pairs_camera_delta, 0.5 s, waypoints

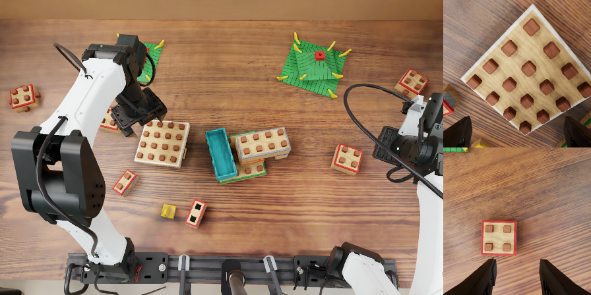R 361 -3 694, 16 -10 98, 94 32 -13, 31. L -185 -53 801, 7 43 90, 81 -55 20, 66. Camera 837, -1 -36 -93

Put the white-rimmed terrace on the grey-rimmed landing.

R: rotation rx=-0.1 ry=+0.0 rz=+0.1 grip=+1 | L: position x=-14 y=-8 z=-21 rotation rx=+0.9 ry=-11.5 rz=-24.0 grip=+1
